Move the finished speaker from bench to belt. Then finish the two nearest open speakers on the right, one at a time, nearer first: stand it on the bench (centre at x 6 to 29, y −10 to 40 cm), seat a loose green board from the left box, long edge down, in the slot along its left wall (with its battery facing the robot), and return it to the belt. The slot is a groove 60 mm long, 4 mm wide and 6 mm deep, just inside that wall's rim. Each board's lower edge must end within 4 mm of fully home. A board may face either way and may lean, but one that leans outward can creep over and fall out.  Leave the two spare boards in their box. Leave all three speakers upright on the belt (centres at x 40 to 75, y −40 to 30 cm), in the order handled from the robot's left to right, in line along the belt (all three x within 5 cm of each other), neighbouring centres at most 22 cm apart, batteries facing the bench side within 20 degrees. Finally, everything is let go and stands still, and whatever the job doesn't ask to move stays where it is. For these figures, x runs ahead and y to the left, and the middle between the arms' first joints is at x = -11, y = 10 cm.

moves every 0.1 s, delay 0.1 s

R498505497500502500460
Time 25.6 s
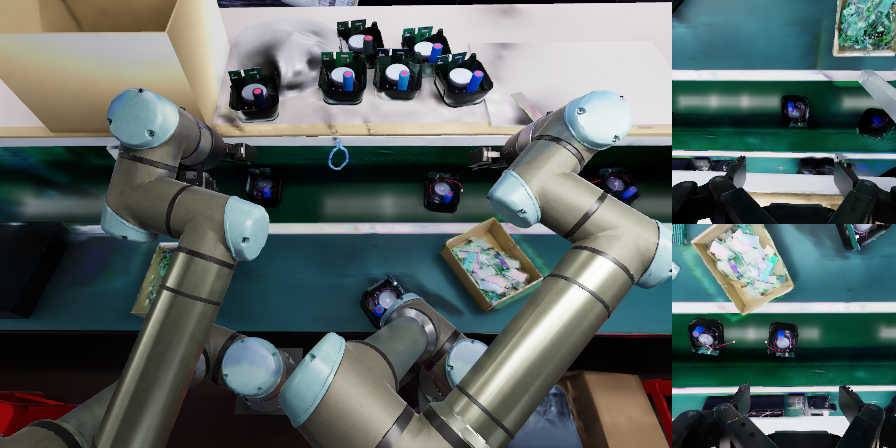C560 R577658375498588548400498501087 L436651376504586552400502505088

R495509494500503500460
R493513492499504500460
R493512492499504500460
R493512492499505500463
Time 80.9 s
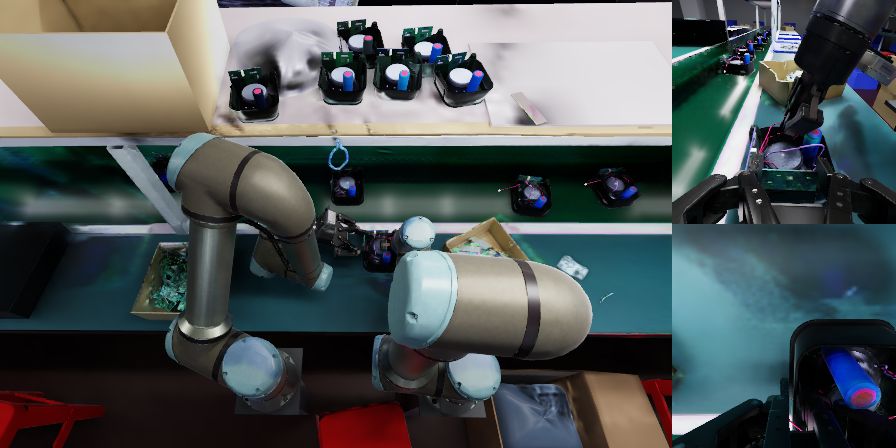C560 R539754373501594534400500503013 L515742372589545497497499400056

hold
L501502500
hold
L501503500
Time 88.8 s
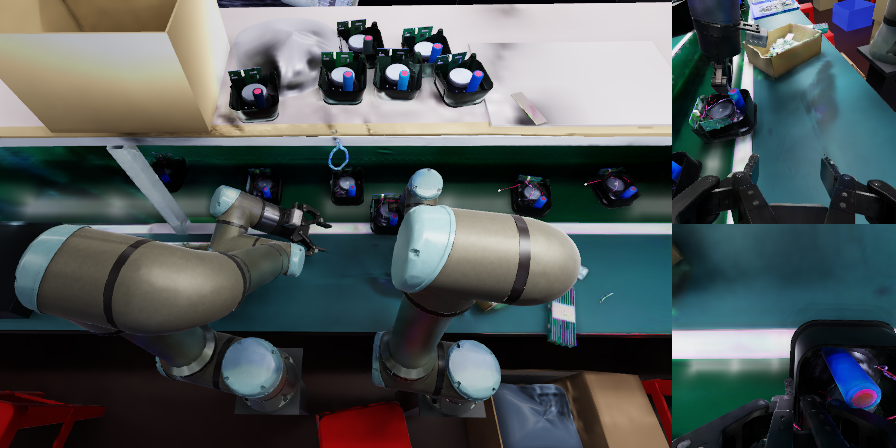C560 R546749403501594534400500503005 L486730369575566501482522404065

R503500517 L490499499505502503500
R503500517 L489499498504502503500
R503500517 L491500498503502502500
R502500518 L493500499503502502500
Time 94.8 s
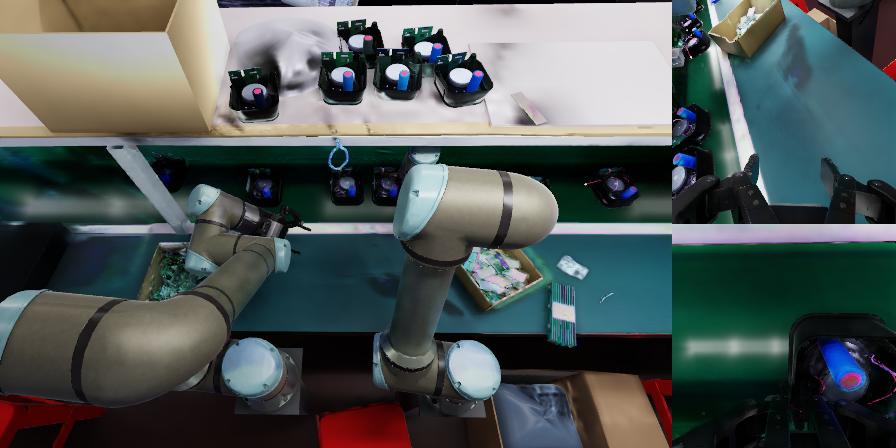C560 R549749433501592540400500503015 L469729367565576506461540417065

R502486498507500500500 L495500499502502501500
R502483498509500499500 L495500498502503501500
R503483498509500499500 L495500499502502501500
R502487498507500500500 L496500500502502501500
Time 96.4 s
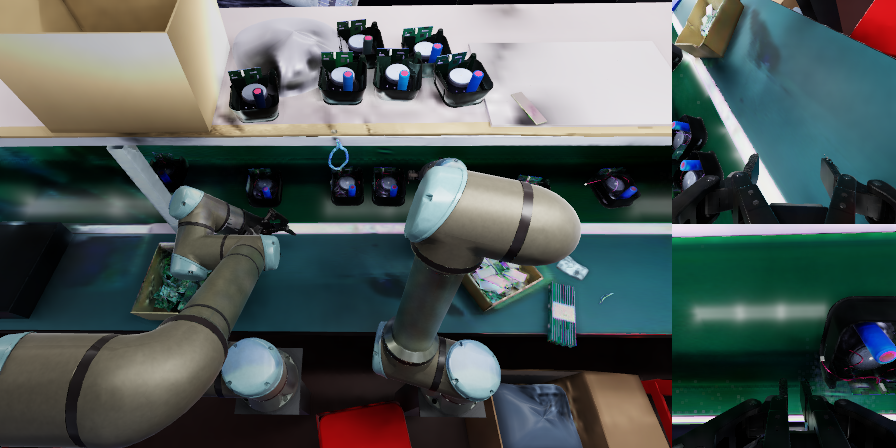C560 R563738430502580560400499504015 L457728366558581509441550437065

R516500497 L487499499507507503500
R516500497 L488499499506507503500
R516500497500501500500 L488499499506507503500
R517500497 L488499499506507503500
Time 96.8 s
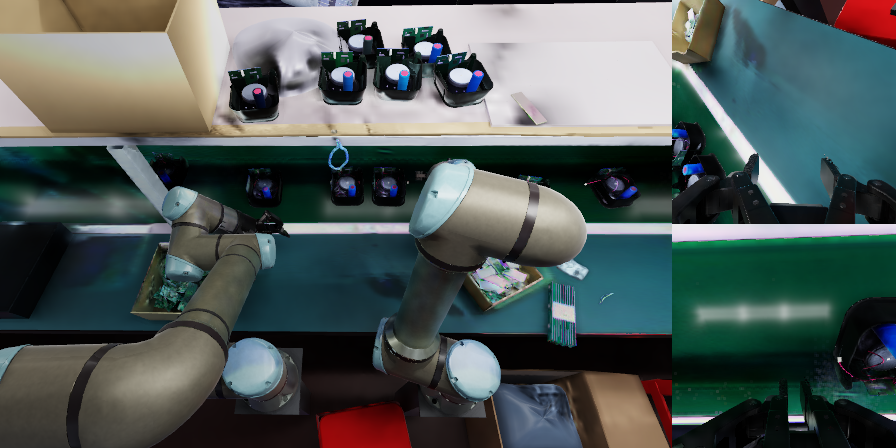C560 R568738429502580560400499504015 L452728365556582510433552447065

R517500497 L488500499506507503500
R517501497499501500500 L487500498506508503500
R516500496 L487500499506508503500
R516500497 L487499499506508503500
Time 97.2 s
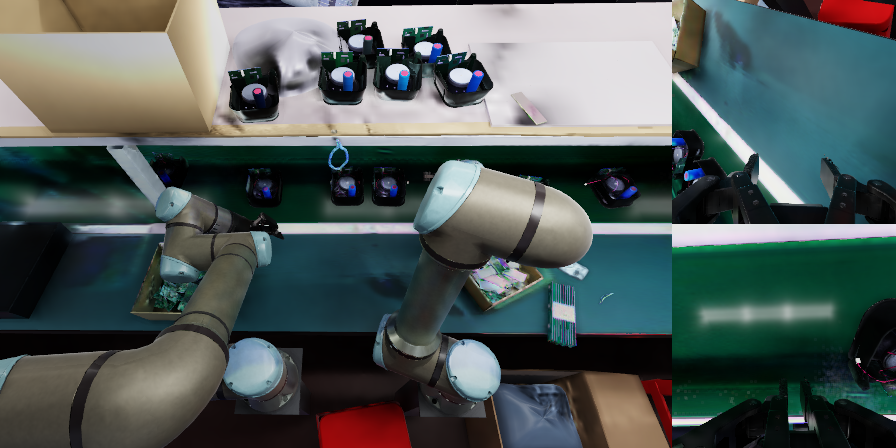C560 R574739429503580560400499506015 L448728365554583511427553458065

R517499497 L488499499506508503500
R517500497500501500500 L487499498506508503500
R517500497 L487500498506508504500
R516500497 L487500499506509504500
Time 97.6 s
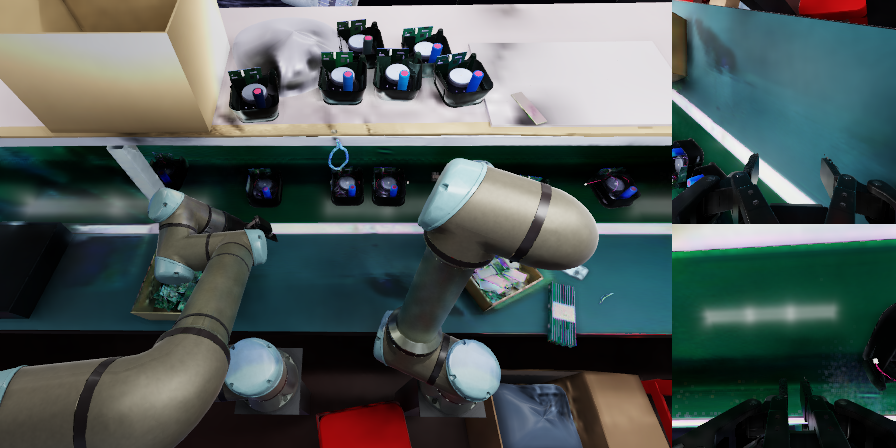C560 R580738428504580559400500507015 L443728364552585512421553470065

R516500497 L488500499506509503500
R516500497500501500500 L488500499506509503500
R517500497 L488501498505509503500
R517500497 L487501499505509504500
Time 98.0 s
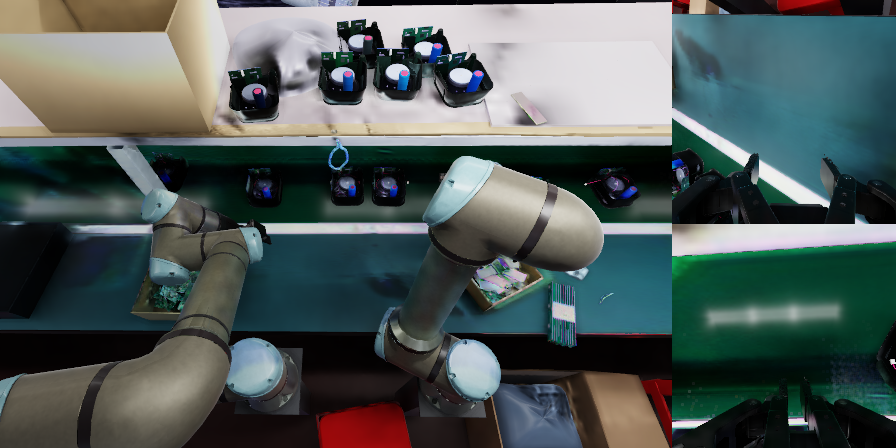C560 R587739427504580559400499508015 L439728363549586513415551485065

R517500498 L487500499505509503500
R517499498500501500500 L487501499505509503500
R517500498 L488501498505510503500
R517500497 L488501498505510503500
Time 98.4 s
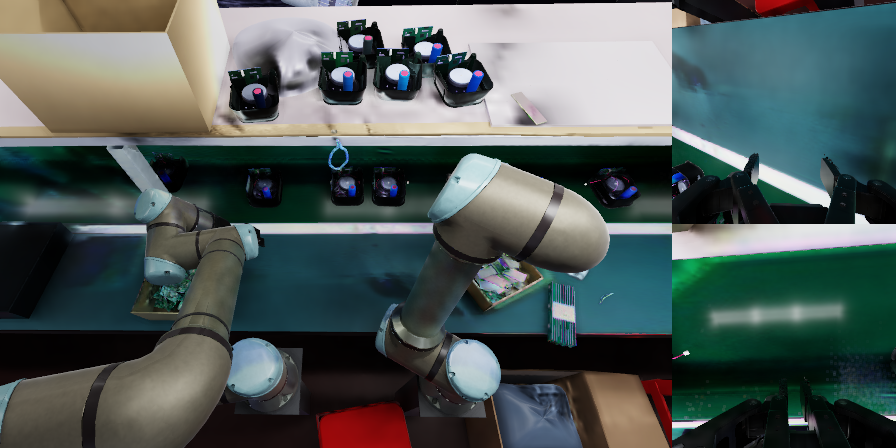C560 R592739426505580559400499508015 L435728363547587513412548497065

R517500497 L488501498505510503500
R517500497500501500500 L487501499505510503500
R517500498 L487501499505510504500
R516501498 L487501499505511504500
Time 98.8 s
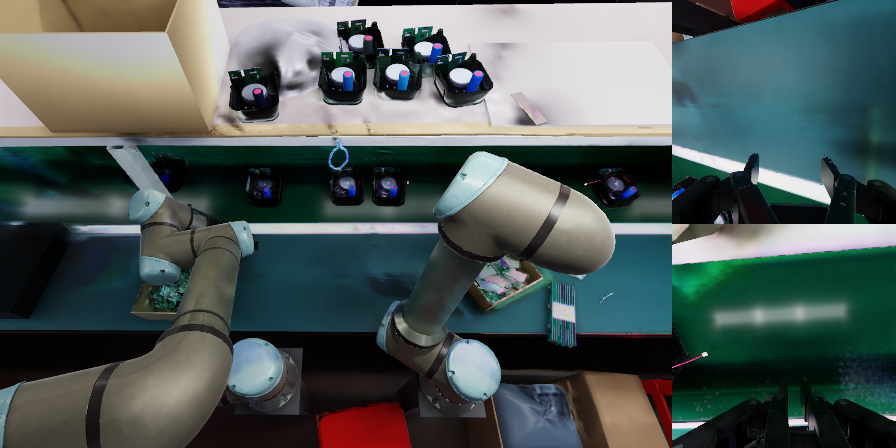C560 R598739425505580559400499509015 L430728362545588512411544511065

R517501498 L488502498505511503500
R517501497500501500500 L488502498505511503500
R517500497 L488502498505511503500
R517500497 L487501499505511503500
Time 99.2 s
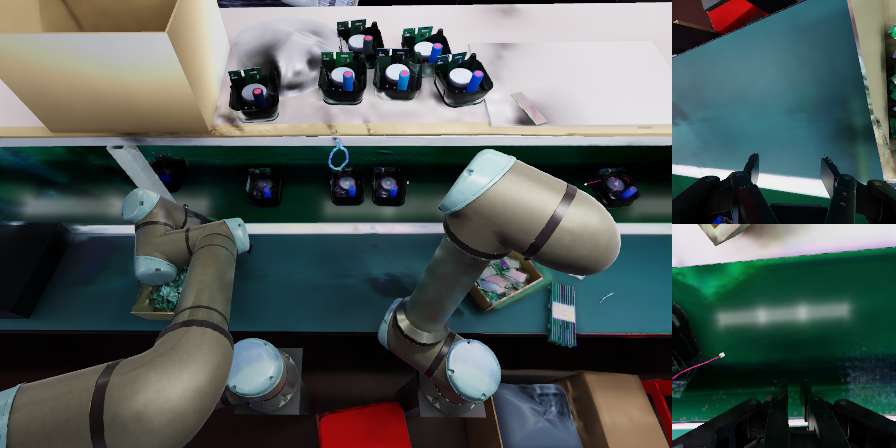C560 R604739425506580559401500510015 L426728362543589512412539526065

R517500498 L487501499505511503500
R517501498500501500500 L487502498504511503500
R516501497 L488502498504512503500
R517501497 L488502498504512503500
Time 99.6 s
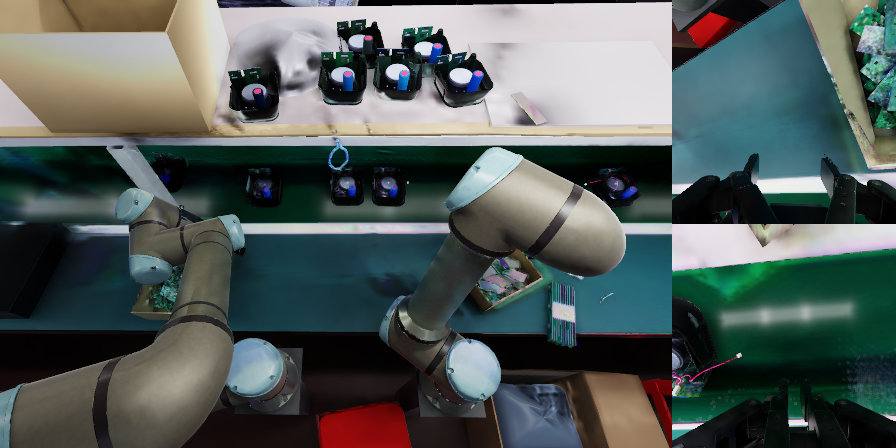C560 R610739424506580559401500511015 L421729361541590511415534541065

R517500497 L488502499505512503500
R517500498500501500500 L487503498504512503500
R517500497 L487503499504512503500
R517501497 L488502498504512503500
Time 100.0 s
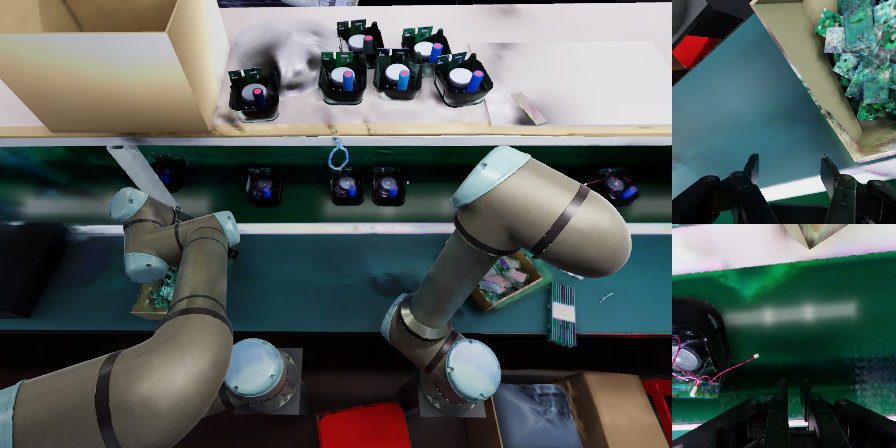C560 R616739423507580559401500512015 L417729360540591510422528556065

R517501497500501500500 L488502498504512503500
R516500498 L488503498504513503500
R517500498 L487503499504513502500
R517500497 L488503499504513502500
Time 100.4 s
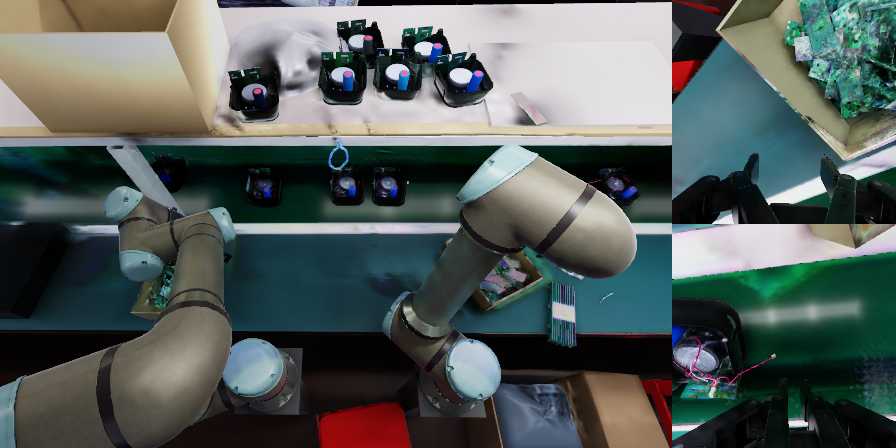C560 R622739423508580559401500513015 L413730360538592509431522569065

R517501497500501500500 L488503498503513502500
R517501497 L488503498503513503500
R517501498 L487503498503513503500
R517500497 L487503498504513502500
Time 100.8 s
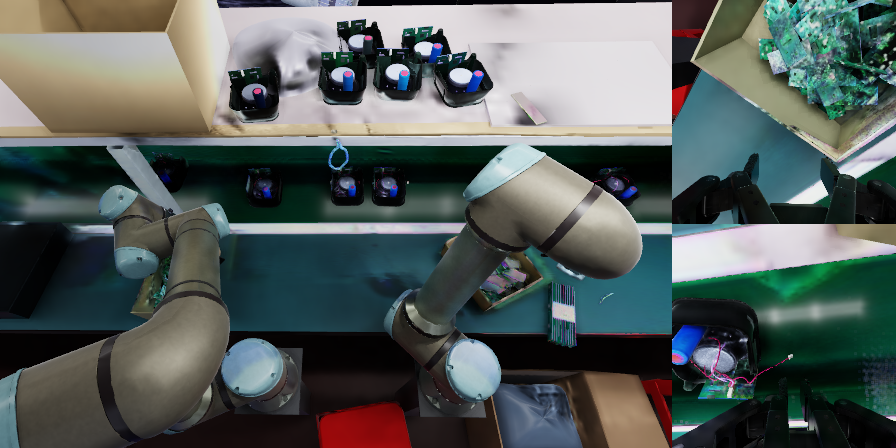C560 R628739422508580559401500514015 L408731359536593507443516580065

R516500497500501500500 L488503498504514502500
R517500497 L488503498504514502500
R517501498 L488503499503514502500
R517501497 L488503498503514502500
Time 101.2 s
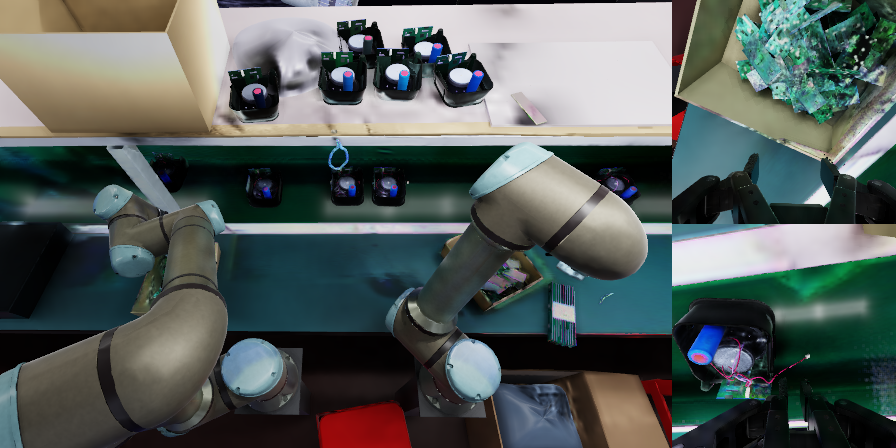C560 R633739421509580559401500515015 L404732358534594505457511590065

R516501497500501500500 L488503498503514502500
R517500497 L488504498503514502500
R517500498 L489504499502513502500
R517500497 L490503499502513501500
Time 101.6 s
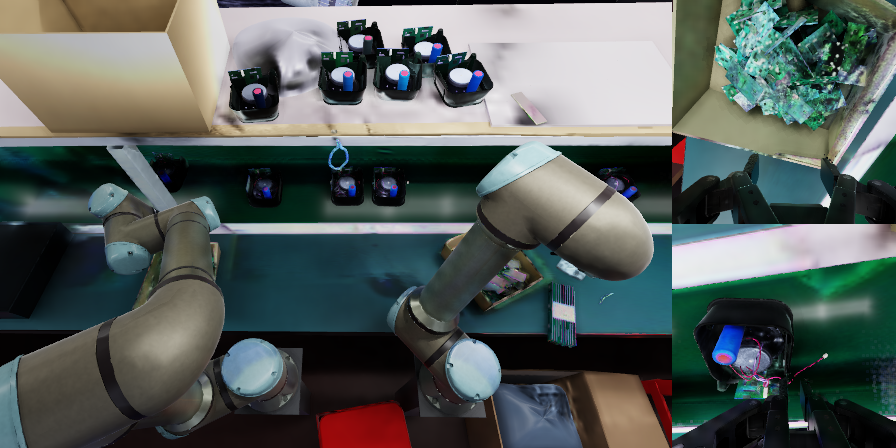C560 R639739421509580559401500516015 L399733358533594503474506596065

R517501497500501500500 L490503498502512501500
R516501497 L490503498503511501500
R516501497 L492503499502509501500
R516500497500501500500 L494502500502507501500
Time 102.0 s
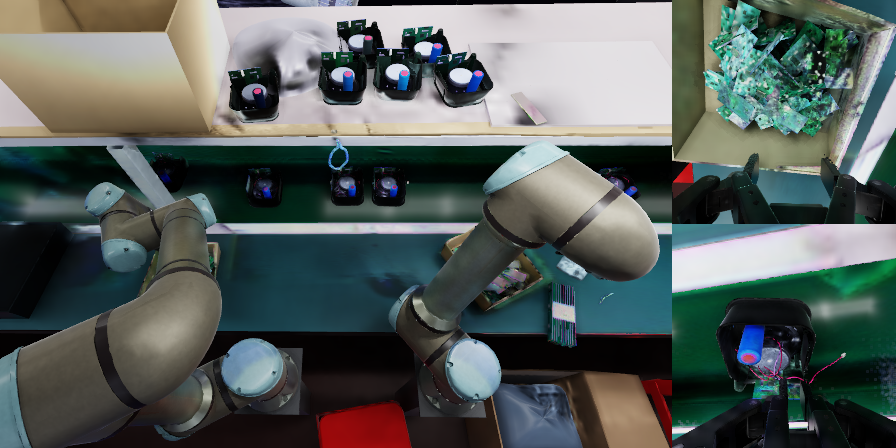C560 R645739420510580559401500517015 L396734357532595501489503599065

R517500497 L495502499501507500500
R517501497 L495502498501507500500
R517501497 L494502499501507500500
R515501497500501500500 L495502499501506501500
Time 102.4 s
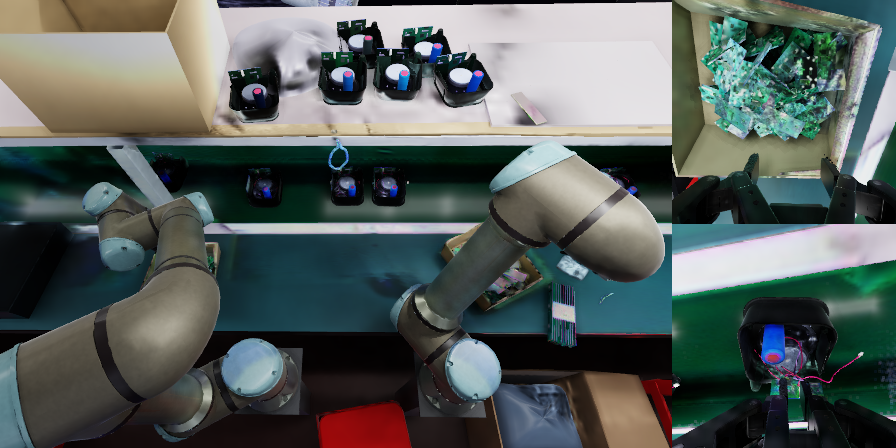C560 R651739419511580559402500517015 L394734357531595500498501600065

R514500498 L495501499501505501500
R509500498 L497501499500503500500
R509500498 L495501500501505500500
R508501498 L494502499501507500500
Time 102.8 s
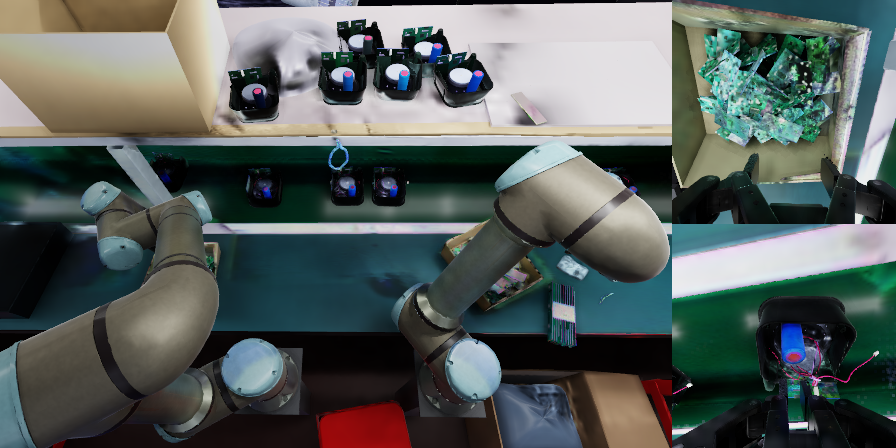C560 R655739418511580559402500518015 L393734357531595499504500600065

R510501498 L493503499502509501500
R509501499 L494503499501508501500
R509500499500501501500 L494502499501508501500
R507500499 L495501499501506500500
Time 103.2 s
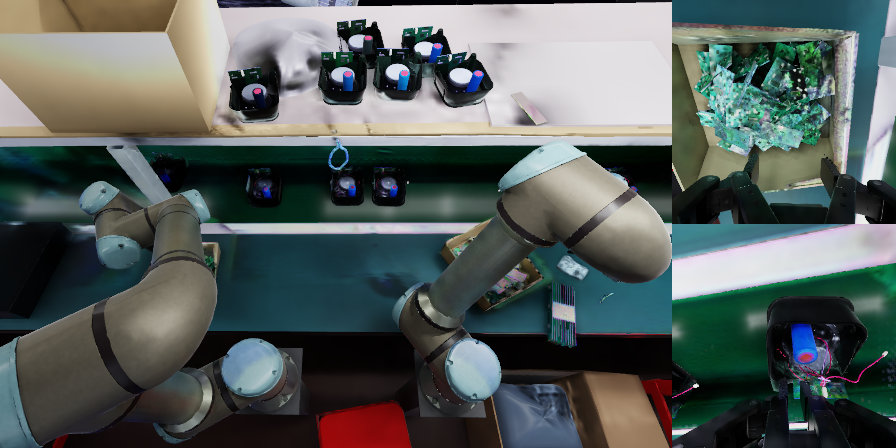C560 R658740418511580559402500518015 L390735356530595498514498599065

R506500498 L496502499501505500500
R505501498 L496502499501505500500
R506500498 L496502500501505500500
R506500499 L496501500501505500500
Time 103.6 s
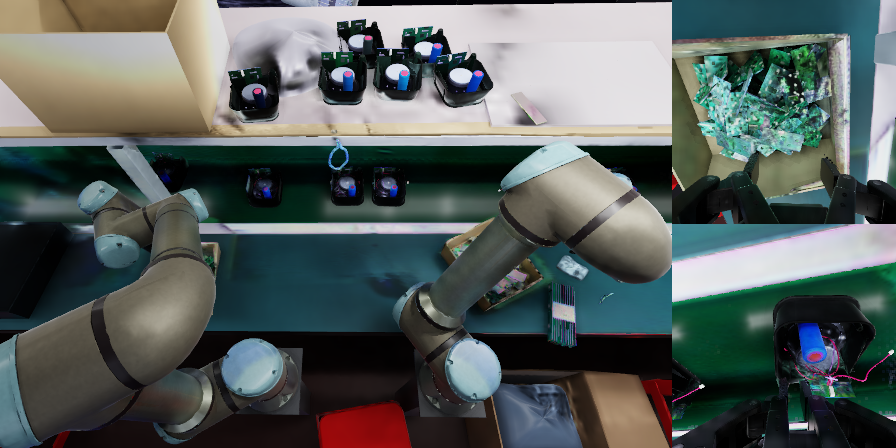C560 R660740418511580559402499519015 L389735356529596497521496598065

R505500499 L497502500500504500500
R504501499 L497501499500504500500
R504501499 L497501499
R504500499 L497501499501503500500
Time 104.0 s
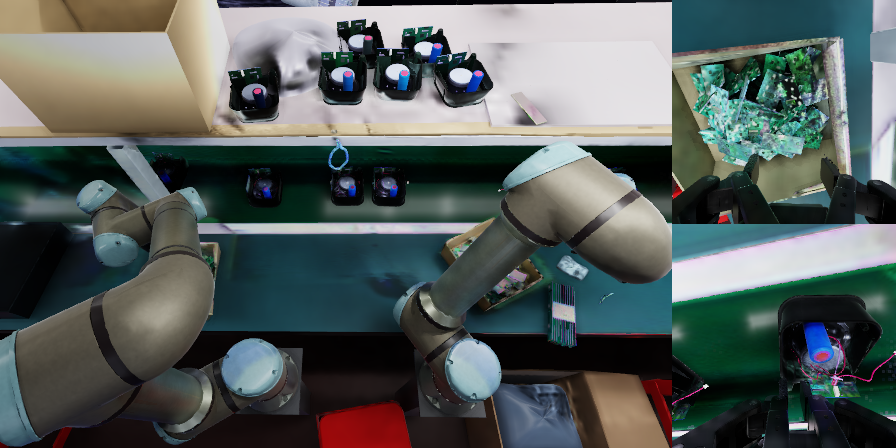C560 R662740418511580559402499519015 L388736356529596496526496596065

R504500499 L497501500
R503500499 L497501500501503500500
R504500499 L498502499500502500500
R503501499 L498502499500503500500
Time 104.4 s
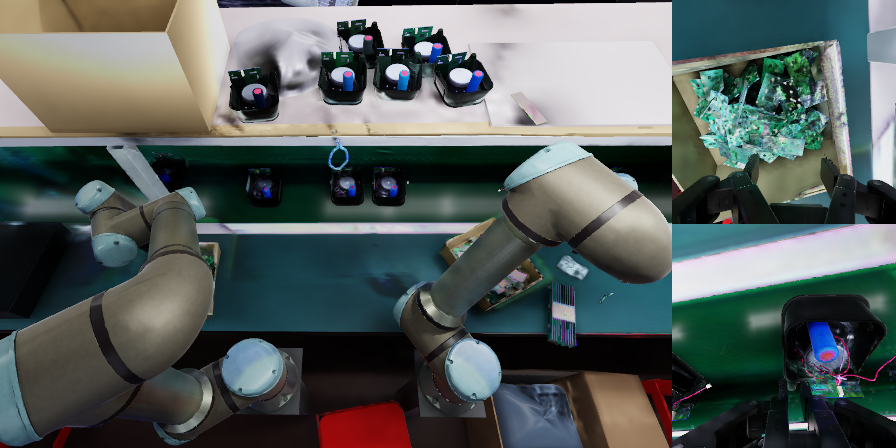C560 R663740418511580559402499519015 L387736356529596496529495595065

R503501499 L498501499500503501500
R503501499500501500500 L498501499
R504500499 L498501500500502500500
R504500499 L498501500500503500500
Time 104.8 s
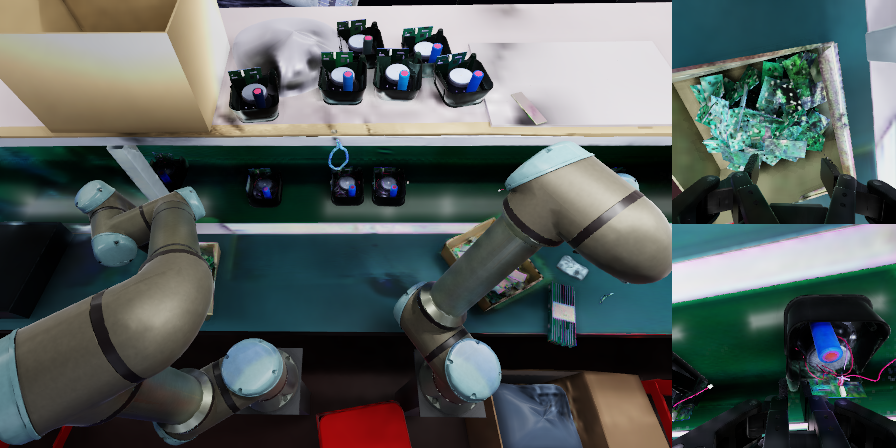C560 R664740417511580559402499520015 L386736356528596496533495594065

R504500499 L498501500500503500500
R503500499 L498501499
R502500499
hold
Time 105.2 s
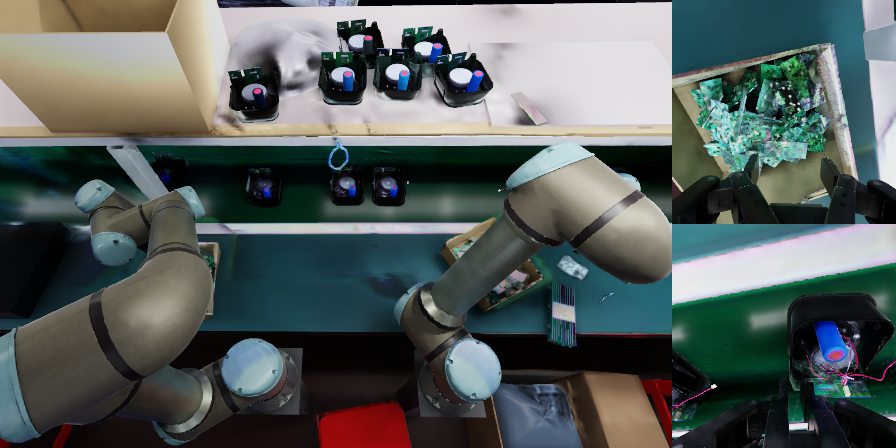C560 R665740417512580559402499520015 L386736356528596495535495594065

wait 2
R501504500495500501500 L500504500
R501508501490500502500 L499508501501501500500
R500512502485499502500 L499512501
R500514502485499503500 L499512500
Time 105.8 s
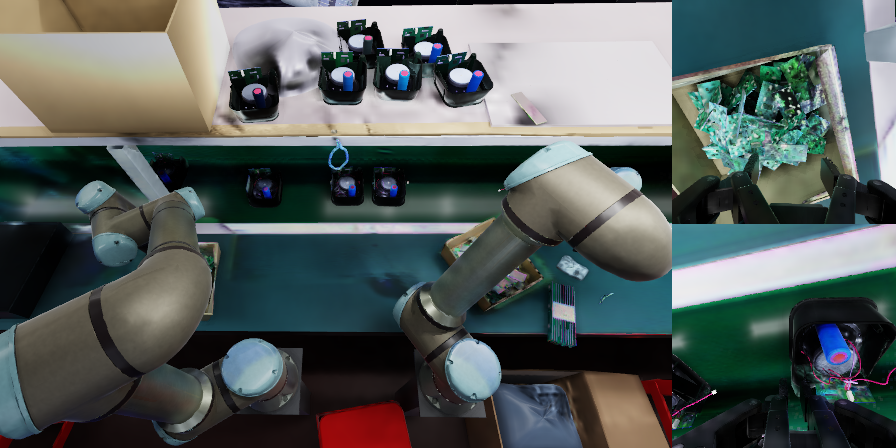C560 R666741417510584553402499520015 L385738356528596495536494593065

R500513503486499503500 L500511500
R500512502490500502500 L501511500
R499511502494500501500 L501511500
R499511500497500501500 L501510499
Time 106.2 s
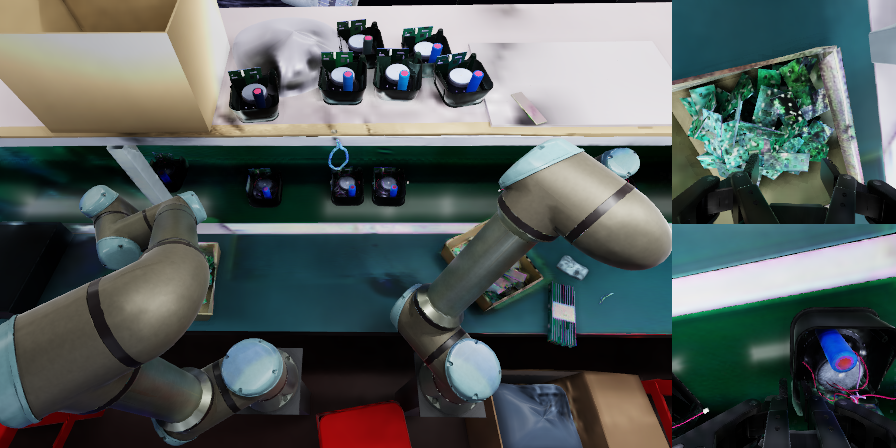C560 R666746418508592539402500519015 L385742356528596496536494593065

R499510501498500501500 L501509500
R499509500497500501500 L501508500
R499508501 L501508500
R500506501 L502507500
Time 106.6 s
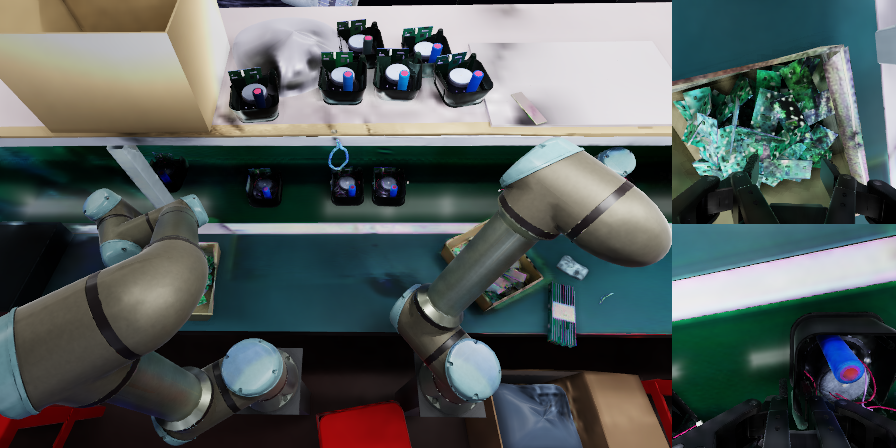C560 R666749418507593536402500519015 L385745356528596496536494593065

R499506501498500500500 L502506499
R500505501 L502506500
R499504501 L501504500
R499504500 L501504500
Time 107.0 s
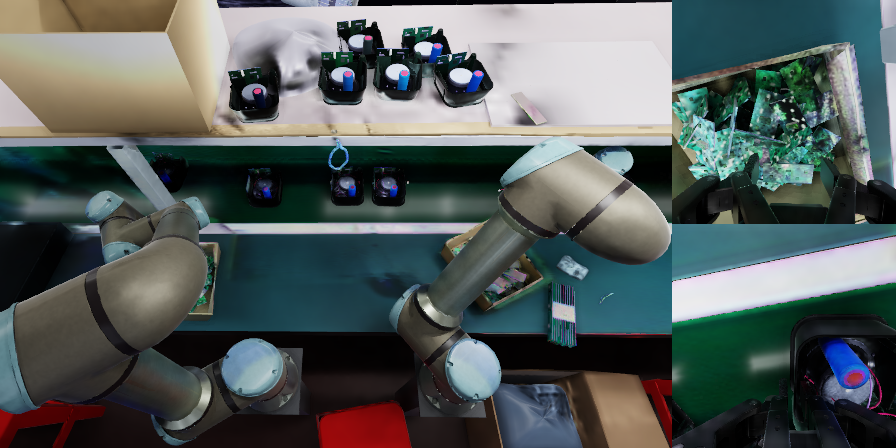C560 R666751418507594533402500519015 L385747356528596496536494593065

R499504500 L502504499
R499505500 L502504499
R499505500 L502504500
R499504500 L502503500
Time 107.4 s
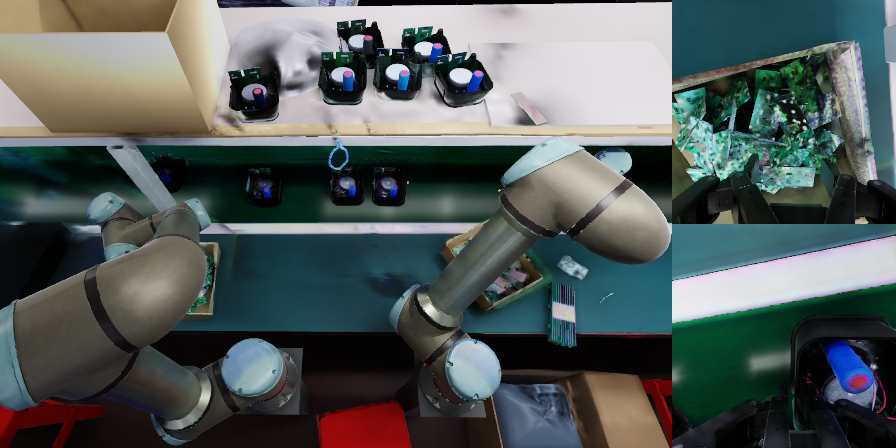C560 R666753418507594534402500519015 L385748356528596496536494593065

R499503500 L502504500
R499504500 L502503499
R499504500 L502503500
R499504500 L502503500
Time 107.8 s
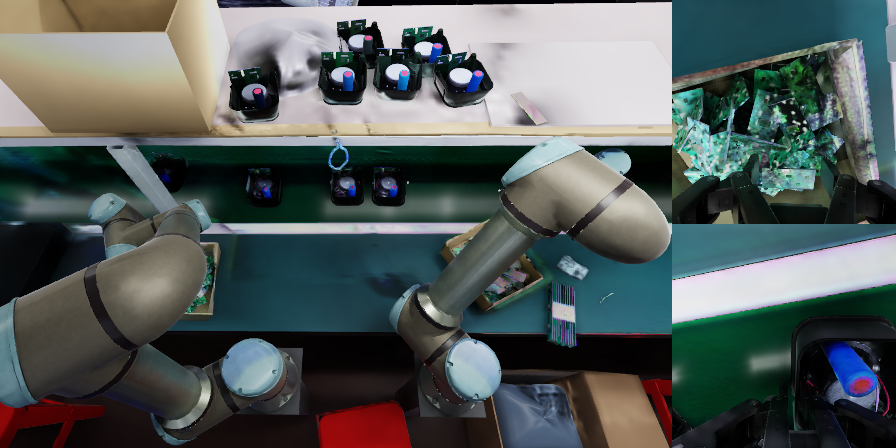C560 R666753418507594534402500519015 L385749356528596496536494593065

R498504500 L502504500
R498504499 L502504499
R498504499 L502503499
R499504500 L502503500
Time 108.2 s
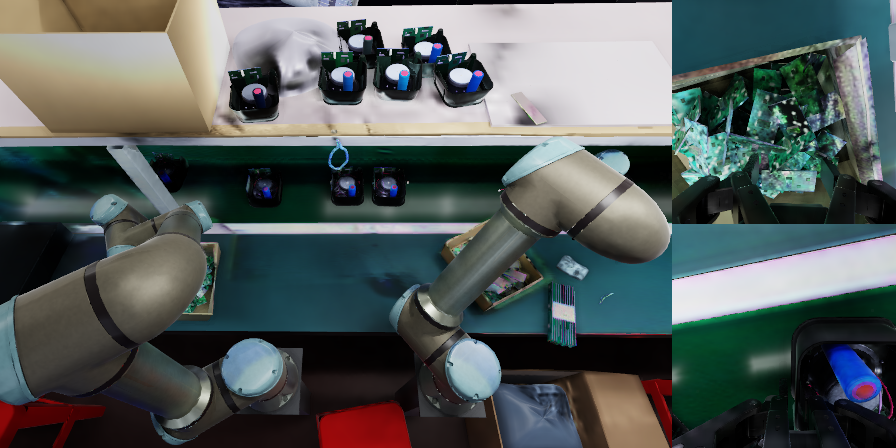C560 R666754418507594534402500519015 L386750356528596496536494593065

R499504500 L502503500
R499503500 L502502500
L502501500
hold
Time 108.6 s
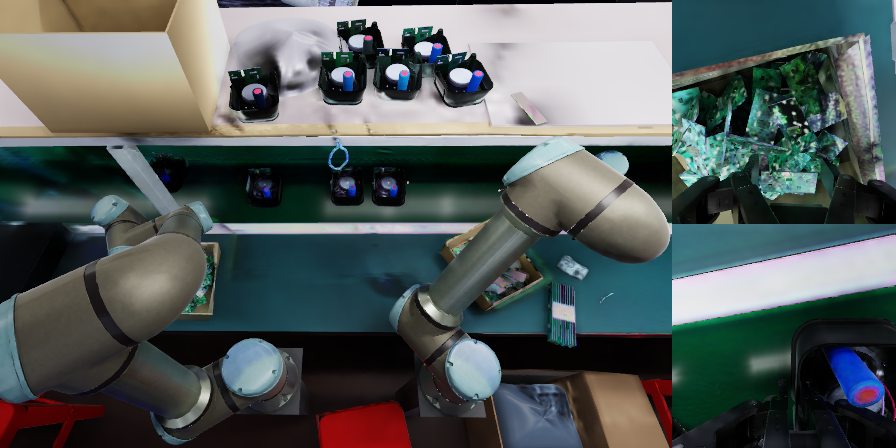C560 R666755418507594534402500519015 L386751356528596496536494593065

hold
R499501500500500500484 L501501499500500499489
R499500500500500500484 L501501500500500499489
R500500500500500500486 L500500500500500500490
R500500500499500500495 L500500500
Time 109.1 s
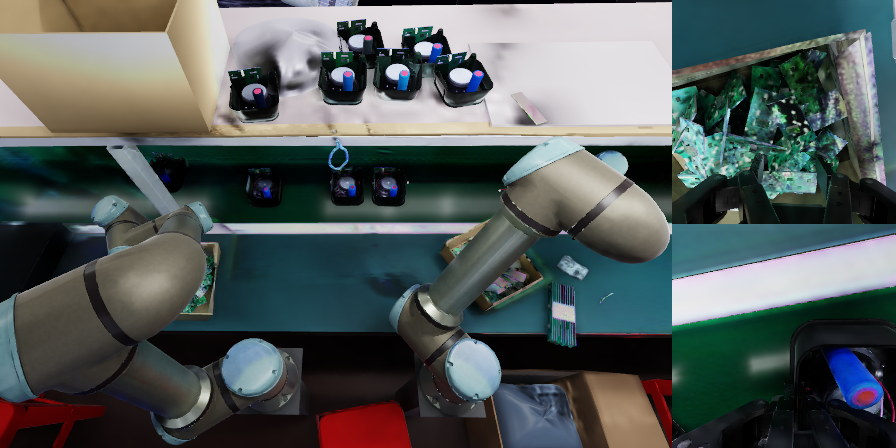C560 R666756418507594534402500519004 L386751356528596496536494593056

R500500500499500500495
R500500500500500500495
hold
hold
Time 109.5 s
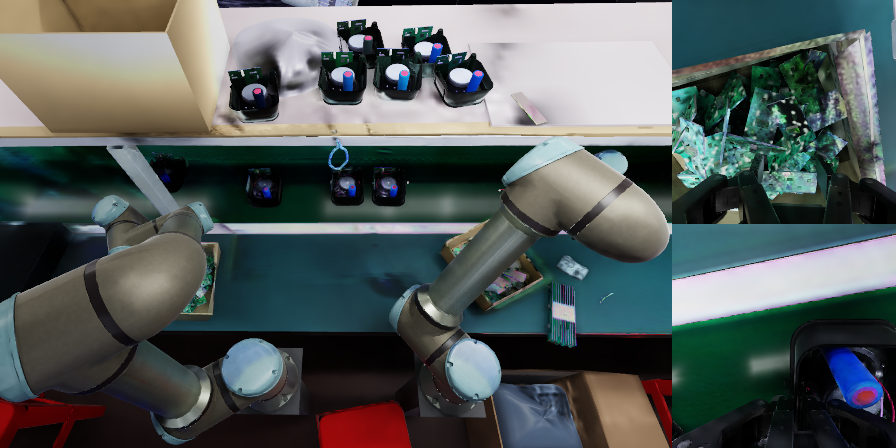C560 R666756418507594533402500519005 L386751356528596496536494593056

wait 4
L501496502
L501491504
L501486504
L500483502
